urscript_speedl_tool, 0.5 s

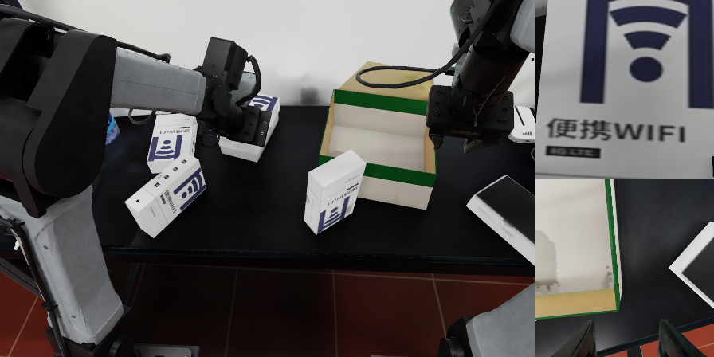R 272 401 384, 14 97 18, 95 -8 -30, 40. L -68 504 532, 17 82 55, 96 0 -30, 86. Camera 555, -3 78 62, 100 3 0

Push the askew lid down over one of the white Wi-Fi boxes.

speedl(in_tool([0.000, 0.000, 0.000, 0.00, 0.00, 0.00]), a=5) # right
rq_move(152) # right
speedl(in_tool([0.000, 0.000, 0.001, 0.01, -0.01, -0.01]), a=5) # left
rq_move(134) # left
